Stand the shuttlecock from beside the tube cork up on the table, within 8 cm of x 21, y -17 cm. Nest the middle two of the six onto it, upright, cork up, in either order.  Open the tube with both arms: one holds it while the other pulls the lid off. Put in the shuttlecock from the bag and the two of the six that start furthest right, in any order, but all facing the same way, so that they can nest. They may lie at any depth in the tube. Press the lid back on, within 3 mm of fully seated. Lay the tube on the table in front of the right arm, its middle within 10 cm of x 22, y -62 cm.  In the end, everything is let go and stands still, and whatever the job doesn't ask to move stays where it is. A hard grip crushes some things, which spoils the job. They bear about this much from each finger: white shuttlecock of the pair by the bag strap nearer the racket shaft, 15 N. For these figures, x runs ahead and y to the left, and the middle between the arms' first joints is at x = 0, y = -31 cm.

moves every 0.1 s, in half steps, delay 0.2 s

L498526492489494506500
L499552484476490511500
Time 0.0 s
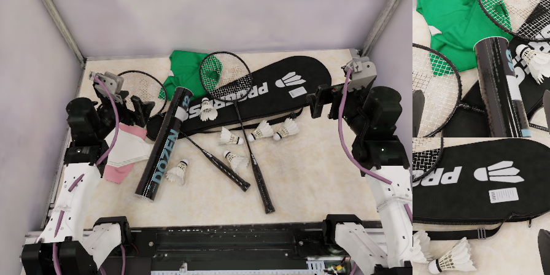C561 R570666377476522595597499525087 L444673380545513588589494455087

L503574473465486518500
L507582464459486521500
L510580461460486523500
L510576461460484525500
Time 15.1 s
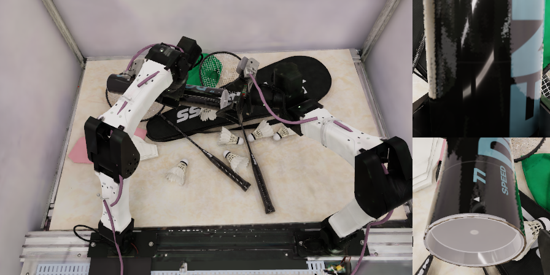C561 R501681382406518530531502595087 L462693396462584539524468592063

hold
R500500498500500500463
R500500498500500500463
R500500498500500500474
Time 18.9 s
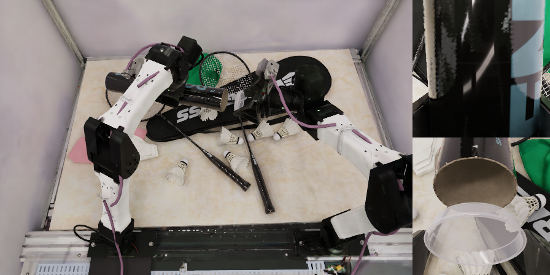C561 R513680378407518531532504595065 L462692396460582540524467591063

L504508497
L502506500
L500504500
hold
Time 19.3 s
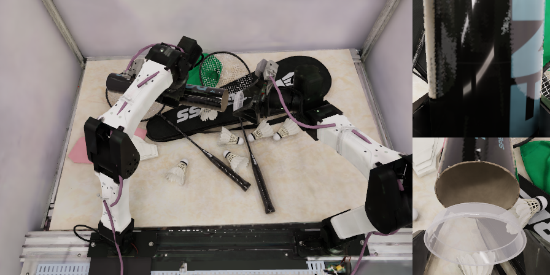C561 R512679378406517531531503595065 L462693395462583540524468592063

hold
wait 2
R520512490493500495490
R538522478490500490490
R559540467481506479490
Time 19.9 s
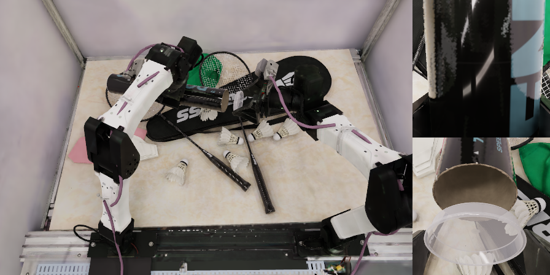C561 R512679378406517531531502595065 L462693395462584539524468592063

R573552460476512472490
R562546467478514474490
R562564467475518466490
R565580470471522459490
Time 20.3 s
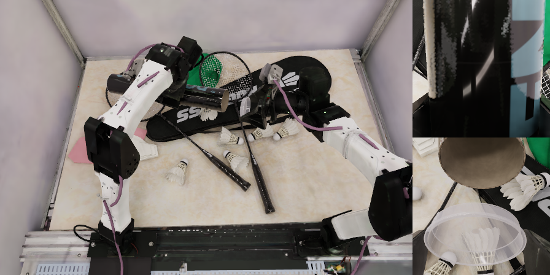C561 R519683373409527531533505594065 L462693395462584539524468592063

R556570476474520465490
R560568475475520458490
R564564472476518454490
R569564469474516446490
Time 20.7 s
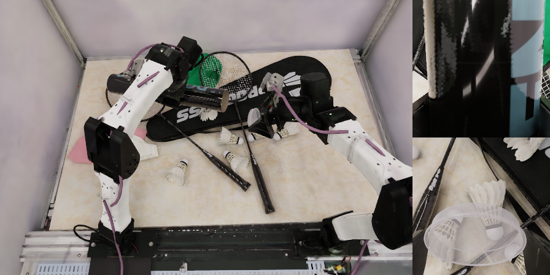C561 R525692370416544533540509591065 L462693395462584539524468592063

R572556471476514444490
R568550474480510441490
R564556472478506441490
R563564469475502440490
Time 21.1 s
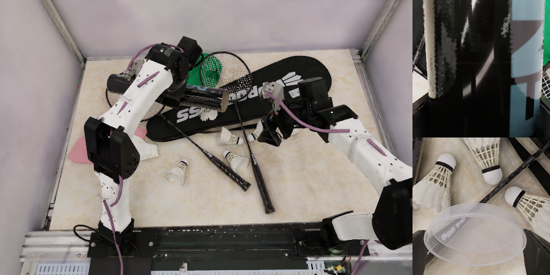C561 R533700366431564532548508587064 L462693395462584539524468592063

R565564468475502438490
R565558470477498439490
R566552472479496439490
R564550474479492439490
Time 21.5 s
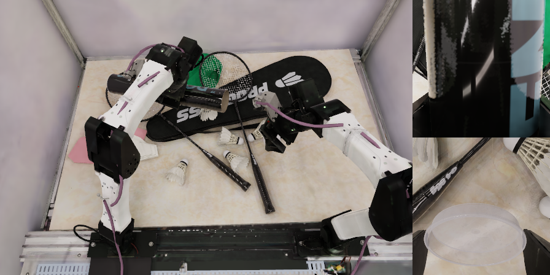C561 R540710362450583524549504587064 L462693395462584539525469592063

R564548474477490439490
R562546473478488441490
R564542472478486441490
R558542474481486447490
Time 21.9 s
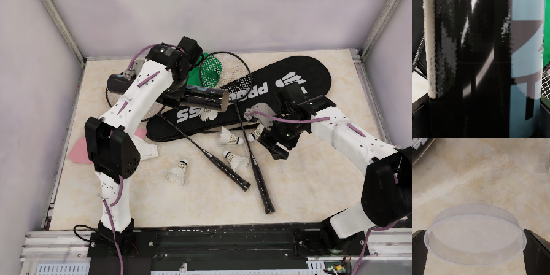C561 R546718358471595513544501590064 L462693395462584539525468592063

R551542479482486451490
R540548486486488460490
R532552489488490470490
R527540490491494477490
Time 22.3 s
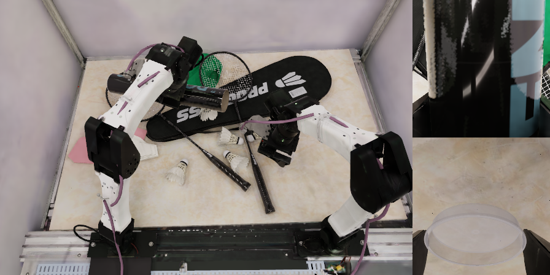C561 R551726356490599504537500593064 L462693395462584539525468592063

R522538489492498483490
R518534490493500487490
R516534488494500489490
R516530487494500491490
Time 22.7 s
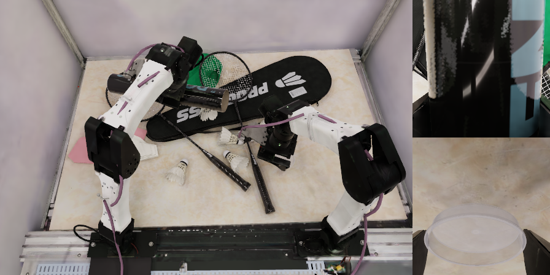C561 R552732356495600502535500594064 L462693395462584539525468592063

R516526487494500491490
R516522487494500491490
R518522486492500489490
R517520484492500489490
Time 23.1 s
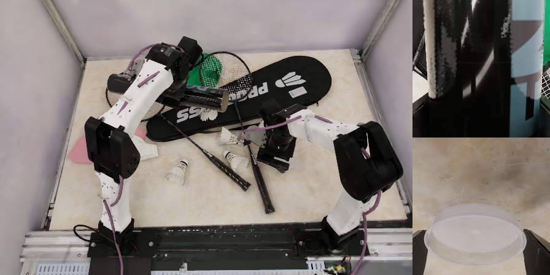C561 R552736355495600502535500594064 L462693395462584539525468592063

R517520484492500489490
R517520484492500489490
R518516486492500489490
R517512484492500489490
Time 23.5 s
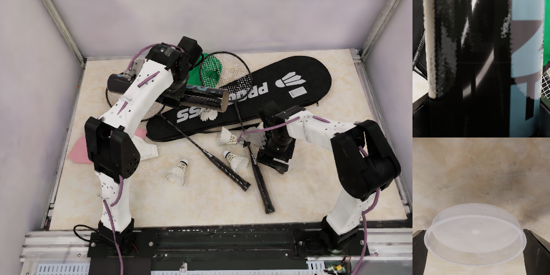C561 R552738355496600502535500594064 L462693395462584539525468592063

R517508484492500489490
R519506484492500489490
R519506484492500489490
R519506484492500489490
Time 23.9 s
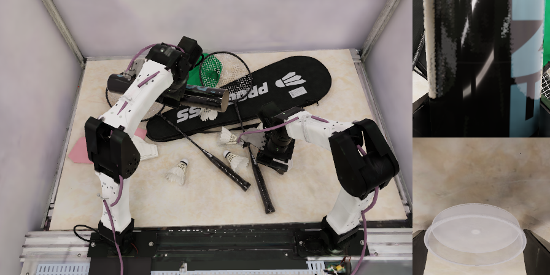C561 R552739356496600502535500594064 L462693395462584539525468592063

R517506484494500491490
R515502485494500493490
R512500487495500495490
R505498493
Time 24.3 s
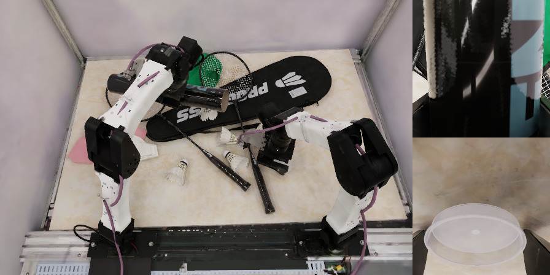C561 R553740355498600500535500594064 L462693395462584539525468592063

hold
hold
R498498502
R497498505
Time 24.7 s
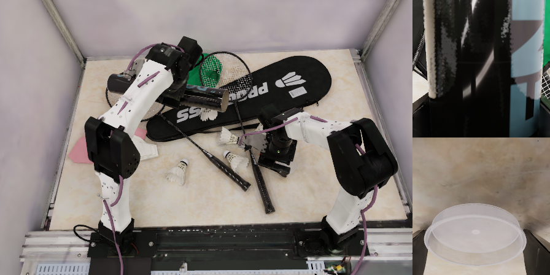C561 R554740353500600498535502594064 L462693395462584539525468592063

R497498505
R497498505
R497498505
R497498505
R497498505
R499498504
R499498504502500500518
R499498504502500500519
R498498502500500500516
hold
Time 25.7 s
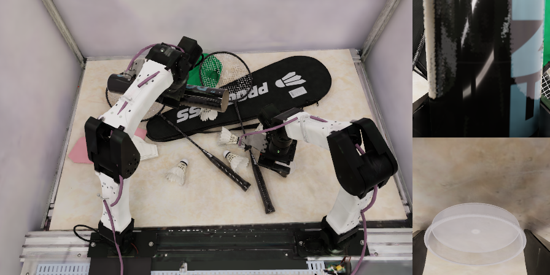C561 R554740353500600498535501594080 L462693395462584539525468592063

hold
hold
hold
R501496496
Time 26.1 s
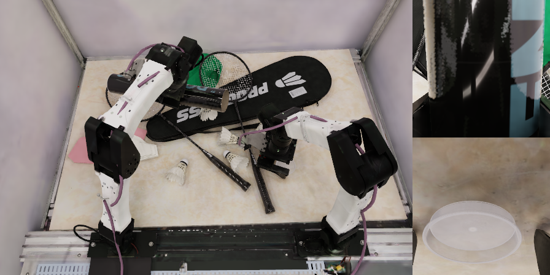C561 R554739354500600499535501594082 L462693395462584539525468592063

R503490495
R505478493498500498500
R505466493
R505452493498504498500
R504442491500508500500
R504440491502520502500
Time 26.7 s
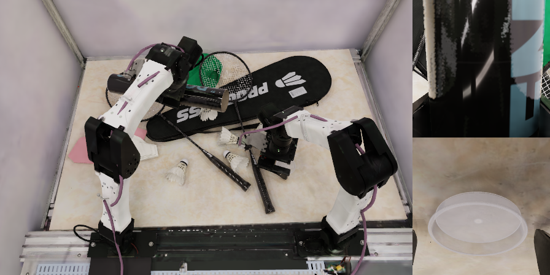C561 R554737353501600496535504594082 L462693395462584539525468592063

R506442489505532505500
R508456488505546505487
R510468490506556507487
R513478493504564507491
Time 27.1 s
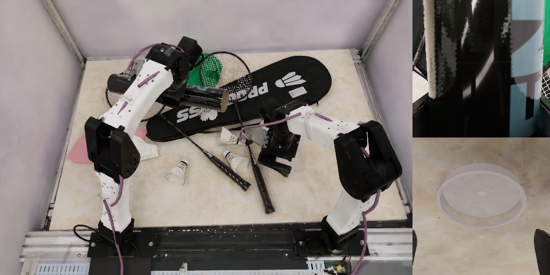C561 R555731352501600496542503591078 L462693395462584539525468592063

R512482498504568509500
R510482500504568509500
R504482501504566511500
R501482506504566511500
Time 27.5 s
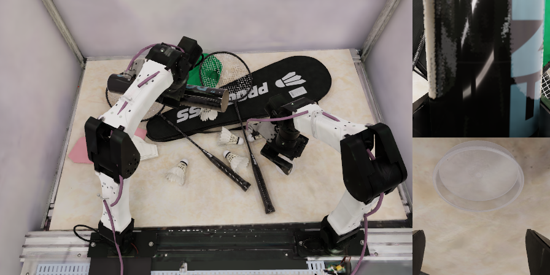C561 R558730351500600496566503575069 L462693395462584539525468592063

R500482510504566511500
R499480516504566511500
R498480521504566511500
R499482523504566511500
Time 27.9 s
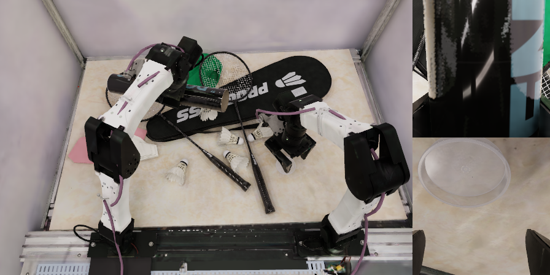C561 R559729352498600497585503553069 L462693395462584539525468592063

R499486523502566510500
R499490525500566510500
R497492527500566510500
R497494527498566511500
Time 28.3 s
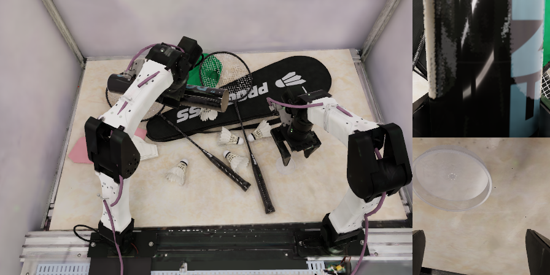C561 R560727356495600501596505527069 L462693395462584539525468592063

R497496527498566509500
R496494529500566508500
R498494531500566508500
R499494533500566510500
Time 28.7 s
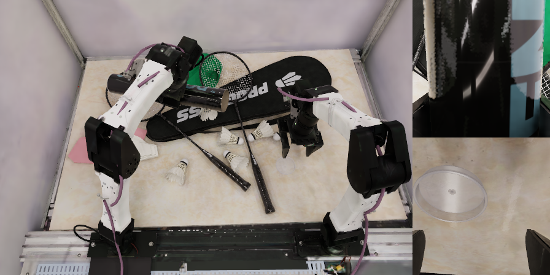C561 R561727360493600502600507498069 L462693395462584539525468592063

R500494537500568510500
R498494541500566510500
R497494544500564508500
R498494549502562508500
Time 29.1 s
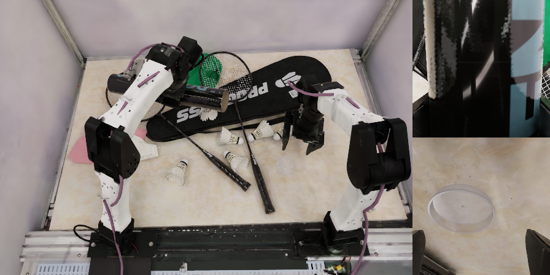C561 R562726364492600504595509470069 L462693395462584539525468592063

R498494549502562508500
R499494553502562508500
R498494558502560508500
R497494546502546508500
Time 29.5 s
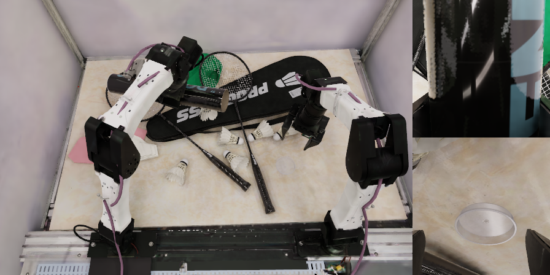C561 R562726370492599506584510446069 L462693395462584539525468592063

R496496540499540506500
R497496533499536506500
R498496537501534506500
R501496533501530506500
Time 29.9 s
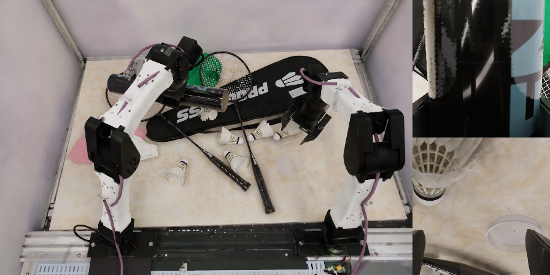C561 R561725377492599508572511432069 L462693395462584539525468592063

R501496522501524506500
R500496520501522506500
R500496520501520504500
R501496524501522504500
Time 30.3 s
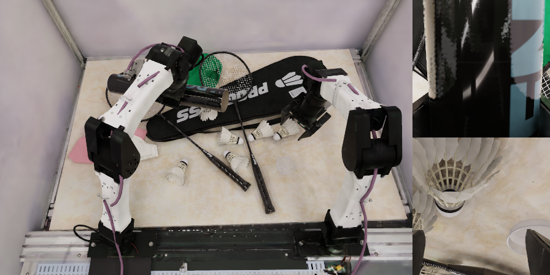C561 R561725380492599509565512425069 L462693395462584539525468592063

R501496526501522504500
R502496520501520504500
R503498514501516504500
R504498509501512504500
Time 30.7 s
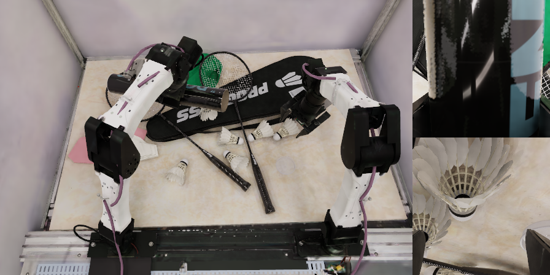C561 R560725383492599509560513421069 L462693395462584539525468592063

R504498507501508504500
R504498507501508504500
R504498507501506504500
R504498507500506502500
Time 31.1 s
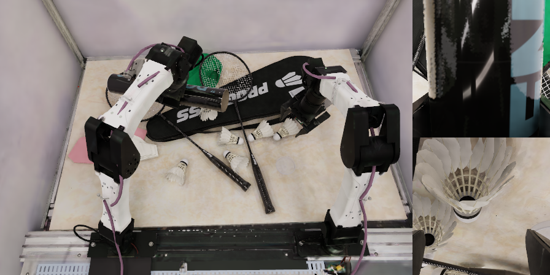C561 R561725383492599509558513419069 L462693395462584539525468592063

R501498506
hold
hold
hold
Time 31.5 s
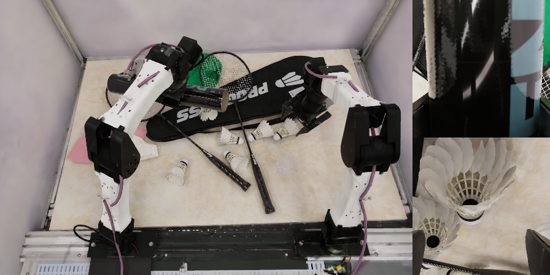C561 R561725384491599510555513418069 L462693395462584539525468592063

hold
R501508506
R500518512
R502532518
R504540520
R504532520
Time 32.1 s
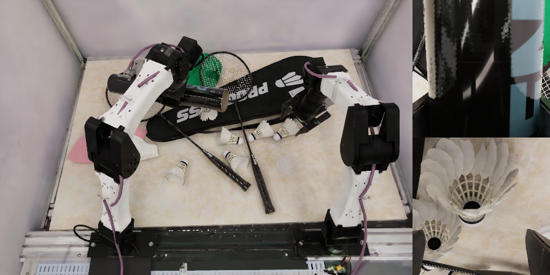C561 R561727384491599508555512417069 L462693395462584539525468592063

R504528520506500501500
R505524515506498501500
R504526511
R505530503
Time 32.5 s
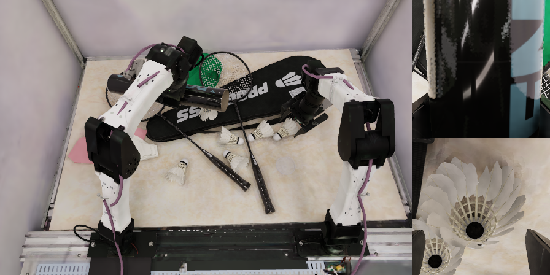C561 R561731387491599509554512417069 L462693395462584539525468592063

R504526499
R503526495
R504526497
R505530497
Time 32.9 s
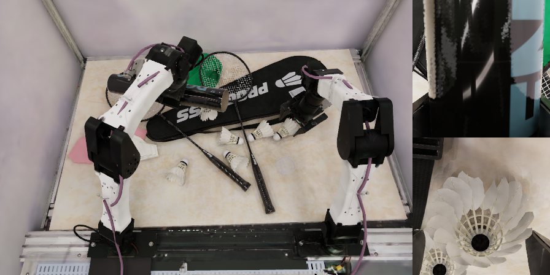C561 R561733388491599510554513417069 L462693395462584539525468592063

R505530495
R505524493
R505518493
R503514493
